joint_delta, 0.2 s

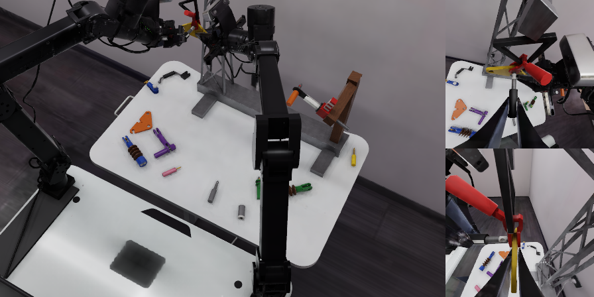R joints 32 122 115 -20 -51 -23, 419 106 354, 6 96 -28, 100 -6 0, 6. L joints -26 76 83 -42 2 -35, 357 126 382, 69 -39 -60, -6 -87 50, 14. Camera -399 -397 1233, 51 27 -82, 48 -88 0

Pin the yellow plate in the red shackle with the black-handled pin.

R500500500500501500494 L507515511503505504486
